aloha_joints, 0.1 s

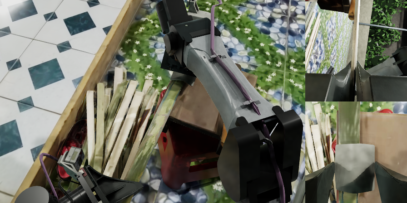R joints 11 134 127 -54 24 32, 544 -135 31, 51 -31 -80, -48 -88 4, 65. L joints 4 91 11 69 65 -84, 247 35 40, 48 -87 -8, 10 -4 99, 6. Camera 106 16 602, 52 -7 -85, -13 -99 0
[0.074, 1.580, 0.183, 1.200, 1.134, -1.462, 0.06, 0.185, 2.339, 2.219, -0.942, 0.417, 0.561, 0.74]

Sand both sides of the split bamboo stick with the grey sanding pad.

[0.074, 1.580, 0.184, 1.200, 1.134, -1.462, 0.00, 0.177, 2.361, 2.309, -0.956, 0.437, 0.571, 0.59]
